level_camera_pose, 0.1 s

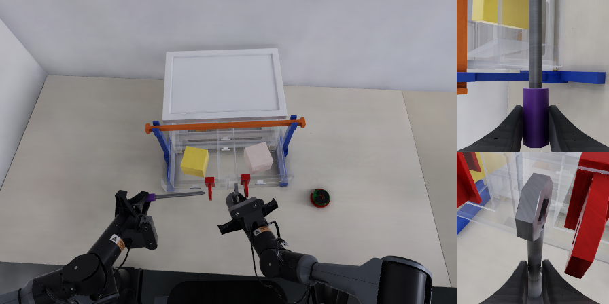R 26 793 216, -37 50 79, 90 -1 43, 10. L -214 732 198, 27 50 83, 5 85 -53, 19. Camera 937, 0 91 41, 100 0 0
R506698304463550579590499543010 L446683300527550583505585447019

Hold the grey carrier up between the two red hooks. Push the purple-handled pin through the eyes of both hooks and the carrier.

R506699304463549579590499543000 L447683300528550582505585447000
